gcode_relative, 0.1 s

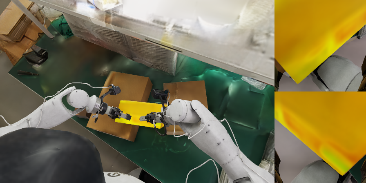R 366 -28 202, 6 64 -76, 15 -76 -63, 120. L 377 108 202, -6 -64 -77, -27 -73 63, 120. Camera 157 -185 1008, 39 27 -88, 12 -96 -24

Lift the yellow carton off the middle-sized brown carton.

T1 G91 G1 X-8.1 Y-6.2 Z1.4 A0.4 B0.0 C0.0 S120.2
T2 G91 G1 X-6.3 Y-6.2 Z-0.4 A0.1 B-0.1 C0.4 S120.2
